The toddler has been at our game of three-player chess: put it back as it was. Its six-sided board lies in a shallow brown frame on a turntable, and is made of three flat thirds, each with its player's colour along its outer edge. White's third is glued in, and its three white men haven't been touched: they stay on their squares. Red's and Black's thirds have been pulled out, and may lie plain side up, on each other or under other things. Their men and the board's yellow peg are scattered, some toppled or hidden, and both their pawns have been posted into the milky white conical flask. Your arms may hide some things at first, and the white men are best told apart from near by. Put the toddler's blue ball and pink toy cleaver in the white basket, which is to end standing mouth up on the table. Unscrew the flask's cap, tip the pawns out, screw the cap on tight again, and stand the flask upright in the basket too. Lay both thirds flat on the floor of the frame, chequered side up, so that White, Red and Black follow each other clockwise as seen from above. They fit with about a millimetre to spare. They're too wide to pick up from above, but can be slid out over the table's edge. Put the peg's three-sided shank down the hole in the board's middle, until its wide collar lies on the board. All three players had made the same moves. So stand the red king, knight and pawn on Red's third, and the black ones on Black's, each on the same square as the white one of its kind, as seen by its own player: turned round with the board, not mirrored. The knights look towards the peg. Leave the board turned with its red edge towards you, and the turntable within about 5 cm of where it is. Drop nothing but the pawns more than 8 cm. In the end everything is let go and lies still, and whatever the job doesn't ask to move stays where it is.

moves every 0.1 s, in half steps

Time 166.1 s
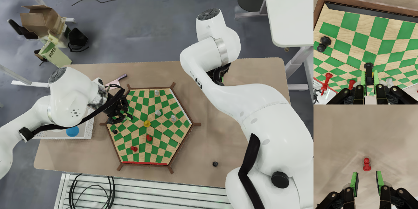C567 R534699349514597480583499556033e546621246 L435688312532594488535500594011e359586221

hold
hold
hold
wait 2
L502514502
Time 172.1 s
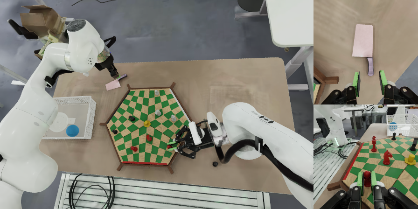C567 R477689278404520482482499598012e573591210 L412698374500600500457500590036e372624259

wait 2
R500502496
R500502496
R500502496
hold
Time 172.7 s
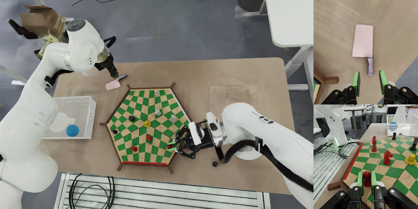C567 R477689278404520482482499598012e573591210 L411698374500600500457500590036e372624259

hold
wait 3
R498514500
R496526498
R496532498
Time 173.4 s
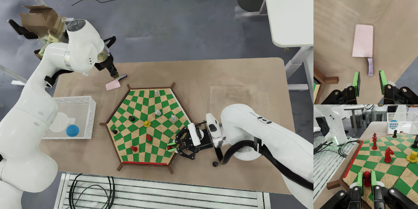C567 R476692277404520482482500598012e574592211 L411698374500600500457500590036e372624259

R498526500
R500514502500500502514
R498506502500500502514
R500506502500500500514
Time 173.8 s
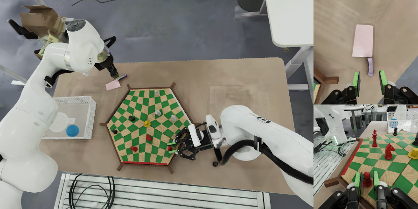C567 R476694277404520482482500598023e576594214 L411698374500600500457500590036e372624259

R500502500500498500506
hold
hold
hold
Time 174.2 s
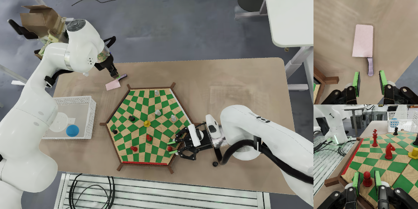C567 R476694277404520482481500598026e576594214 L411698374500600500457500590036e372624259

hold
hold
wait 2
L500514502
L500530506
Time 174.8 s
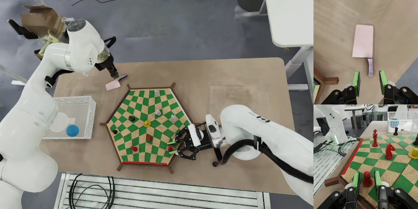C567 R476694277404520482481500598026e576594214 L411699374500600500457500590036e372625259

L500552508
L502562508
L502550504
L502532502
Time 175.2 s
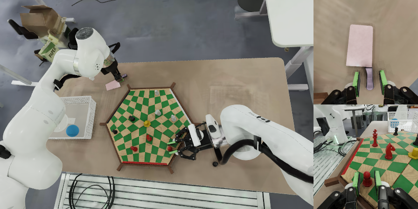C567 R476694277404519482481500598026e576595214 L411710375500600500457500590036e373629261

L500510500500502500463
L500504500500502500463
L500502500500500500466
L500502500500500500475
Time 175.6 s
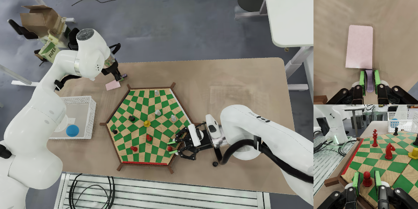C567 R476694277404519482481500598026e576595214 L411711375499600500457500590014e373629261

L502500500500500500484
L502500500500500500486
L500500500500500500486
L500500500500500500486
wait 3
R512490503 L500486500
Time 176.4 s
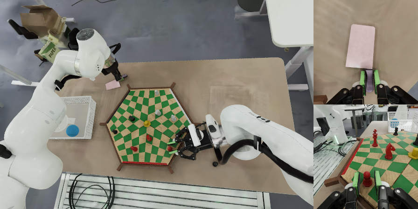C567 R476694277404519482481500598026e576595214 L412711375500600500457500590014e373629261

R524480505 L500470500
R546462507 L492438496500504500490
R554452505 L484418493500510500490
R564458493503496488500 L449416479500526500490
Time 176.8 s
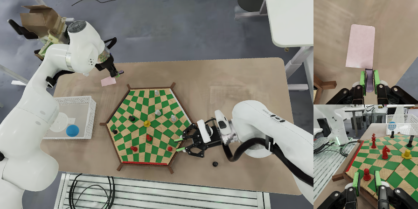C567 R486687279404520481481499598026e572590207 L409698374500600500463500593014e371623259

R565470478507490478500 L422428466500540502490
R578484464510486465513 L409452447500548502490
R590492463512484463513 L415464439500550502490
R608502460512482459510 L420480424500550500490
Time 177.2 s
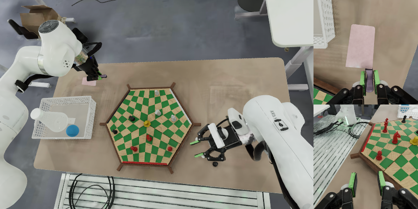C567 R501685274412541476472498596038e551581196 L394688366498600500493500600014e364607249

R612508458512482459500 L418484420500552500490
R610518460512482461500 L423490406500552500490
R602526460512482465500e444504473 L431494402500552500490
R565532474509488477500e489500485 L436504395502550498490
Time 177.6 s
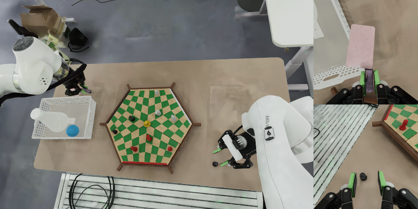C567 R523687266432566469458500591040e531582190 L378685348499600499531501595014e355591233

R537532486505496488500 L438506395502548498490
R510522493 L448518397502544500490
R504510498 L459526404500542500490
L475532437500528500490
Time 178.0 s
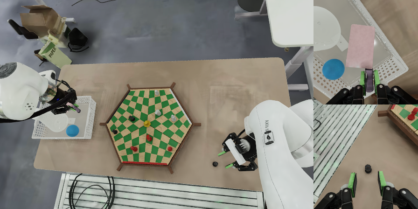C567 R528691264436571469457500590040e531582189 L365689326500600499562501578014e347583215

L486530467502514500490
L498516492
Re510498497 L502506496
Re510498497
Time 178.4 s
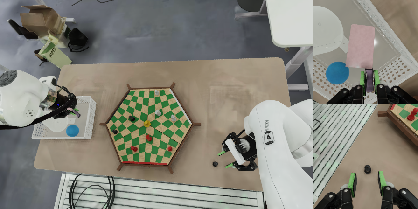C567 R528691264436571469457500590040e531582189 L364692324500600500565500576014e347582213

hold
hold
hold
hold
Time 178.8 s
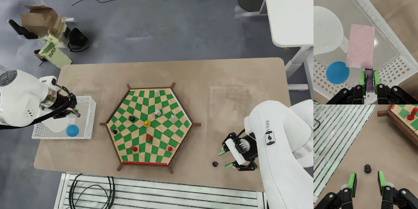C567 R528692264436571470457500590040e532581189 L365691324500600500565500576014e347582213

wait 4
L498514500
L498528500
L500548502
L502558504
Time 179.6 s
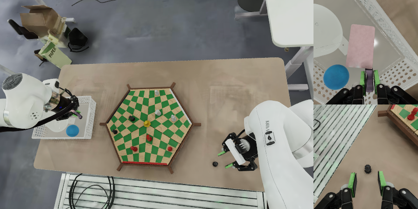C567 R528692264436571470457500590040e532581189 L364698323499600500565500576014e347582215

L502562504
L502560504
L500546502
L500534502
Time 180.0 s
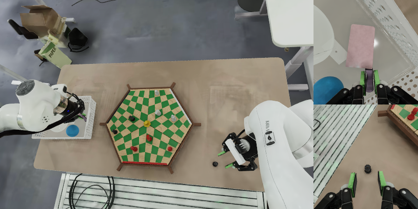C567 R528692264436571470457500590040e532581189 L364708323499600500565500576014e349584220

L500516504500500498514
L502508504500500498512
L500502504500500500512
L500500504500500500505
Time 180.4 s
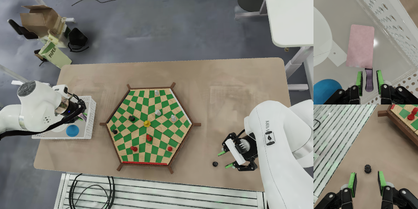C567 R528692264436571470457500590040e532581189 L364710323500600500565500576026e349585221

L500500502
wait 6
R492514496
R486528495
R475546491
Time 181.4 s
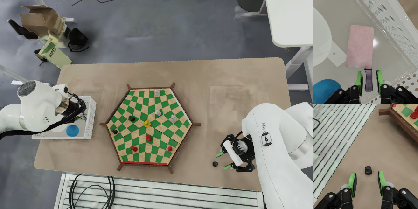C567 R527694263436571469457500590040e533581189 L364710323500600500565500576026e349585221

R471554492
R477544491
R484530495e528496506
R494512500500500500461e522498501
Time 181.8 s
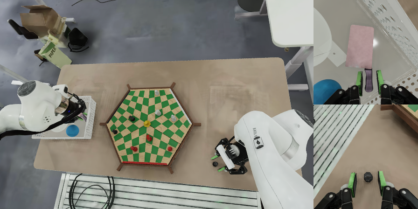C567 R522703261436571470457500590040e537581191 L364710323500600500565500576026e349585221

R496506500500500500461
R500500500500500500464
R500498500500500500474
R498498500500500500484
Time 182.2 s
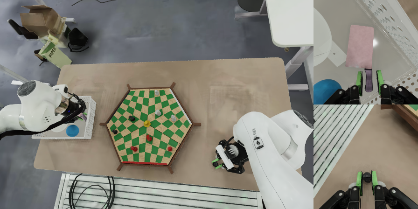C567 R522704261436571469457500590015e538581191 L364710323500600500565500576026e349585221

R500498500500500500485
R498498500500500500485
R500500500500500500485
hold
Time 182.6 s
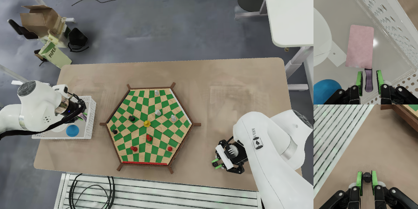C567 R522704261436571469457500590015e538581191 L364710323500600500565500576026e349585221

hold
hold
hold
R500484500 L500486500
R500468500 L500472500
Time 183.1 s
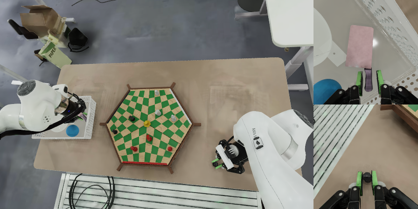C567 R522703261436571469457500590015e538581191 L364710323500600500565500576026e349585221

R494436504 L500444500
R486418509 L500428498
R459410528500504500490 L498414498
R438416545500508502490e489500477 L498410496
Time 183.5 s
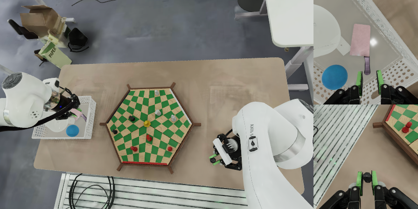C567 R517686266436571471458500591015e527582185 L365694324500600500565500576026e347582214

R419436561500510502490e514496491 L498408496
R415448565500510500490 L498410496
R412464571500510500490 L498436498
R408468571500510500490 L498458498
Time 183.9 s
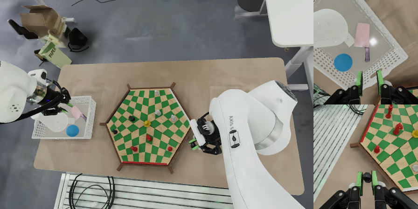C567 R498676279434571475464500593015e530581186 L365678324500600500565500576026e345581209

R406476573498510500490 L498486500
R408480575498510500490e581496554 L498494498
R422486566500508500490
R435492556500508500490
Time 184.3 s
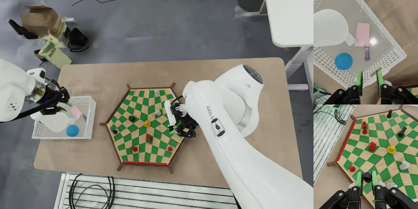C567 R481672293432570480471500596015e544582196 L365676324500600500565500576026e345581208

R437496552500508500490
R421496560500508500490
R412498569500508500490
R412504575498510498490e523550597
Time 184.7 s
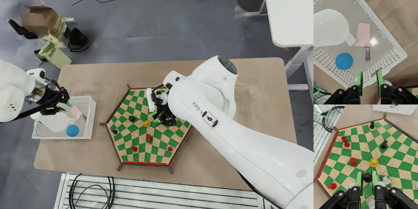C567 R467671304431570483476499597015e557587209 L364676323500600500565500576026e345581208

R408508575498510498490
R404510575500510498490
R408520577500510498490
R412530577500510498490
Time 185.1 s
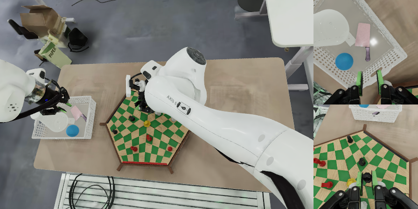C567 R445673320430570489484500599015e553600229 L364676323500600500565500576026e345581208

R420544566500508498490
R427554560500508498490
R458550538
R481540521
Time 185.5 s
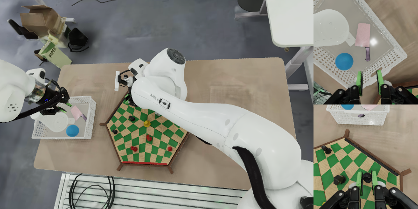C567 R432683330430571491488500599015e545611240 L364676323500600500565500576026e345581208

R500518504
R500506500
hold
hold
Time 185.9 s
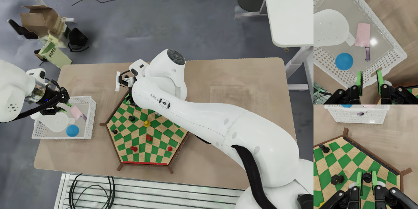C567 R432685330430571491488500599015e545612240 L364676323500600500565500576026e345581208

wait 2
R502516500
R504530502
R502534502
R500528502
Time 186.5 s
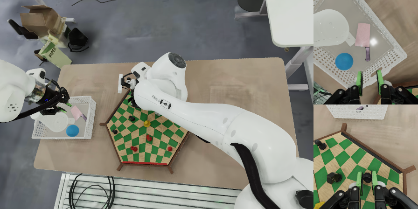C567 R433690331430571492488500599015e545613241 L364676323500600500565500576026e345581208

R498512500500500500514
R500506500500500500514
R500502500500500500514
R500502500500500500506
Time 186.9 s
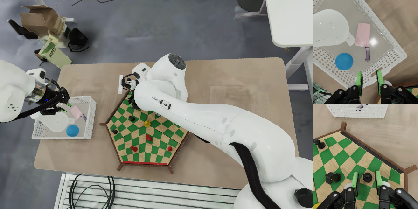C567 R433691330430571492488500599029e545614242 L364676323500600500565500576026e345581208

hold
hold
R508486502
R514472503
R534446500500500498500
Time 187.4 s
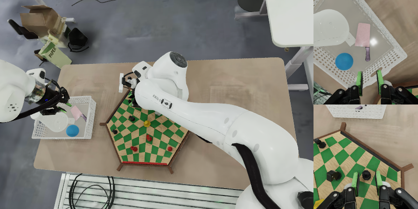C567 R435687331430571492489500599029e546611240 L364676323500600500565500576026e345581208

R546432493498500494500
R573434478495506478500
R590444463494510464500
R602448456496516458500
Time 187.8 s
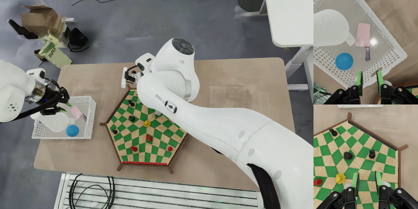C567 R451674327443582494494504600029e547600229 L364676323500600500565500576026e345581208

R602444458496520460500
R606448460498524464500
R606446460500528466500
R606446456502530472500
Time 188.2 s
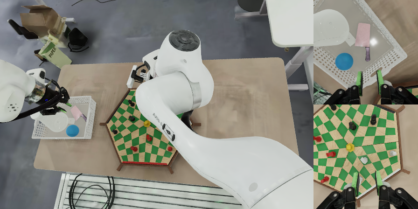C567 R472662319465594502514503599029e545587210 L364676323500600500565500576026e345581208

R606446456501532474500
R604446458501536480500
R602446460503536484500
R602444456503538490500
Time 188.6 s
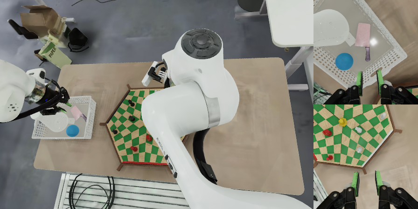C567 R494650311481598511540498592029e539581189 L364676323500600500565500576026e345581208

R602446454504538494500
R600444458502538500500
R600446458502540502500
R594448461500538506500e495502440
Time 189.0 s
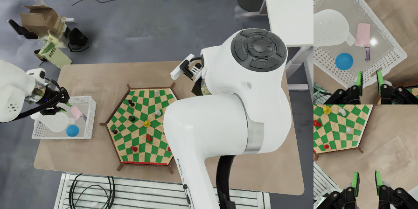C567 R515638303486597518564495576029e534580173 L364676323500600500565500576026e345581208

R588450461499534510500e501502450
R560466471499524510500
R541480482498514506500
R509494489
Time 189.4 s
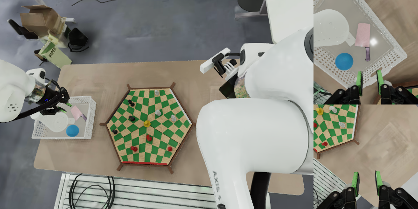C567 R527632299484597520575499566029e533580166 L364676323500600500565500576026e345581208

R502498494
hold
hold
hold
hold
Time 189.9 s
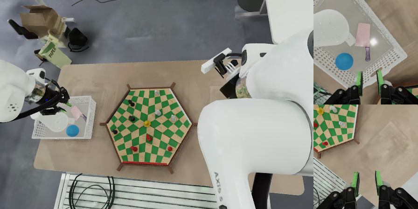C567 R527632298483597520576500565029e533580166 L364676323500600500565500576026e345581208

hold
hold
hold
hold
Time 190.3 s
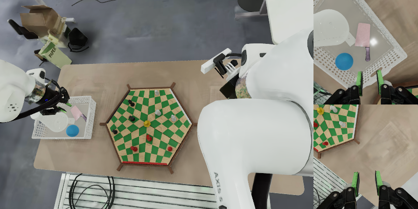C567 R527632298483597520576500565029e533580166 L364676323500600500565500576026e345581208

hold
hold
hold
hold
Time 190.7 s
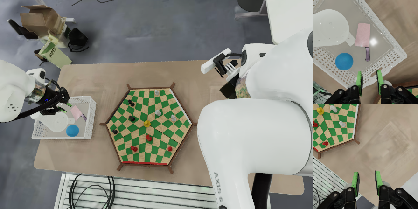C567 R527632298483597520576500565029e533580166 L364676323500600500565500576026e345581208

done
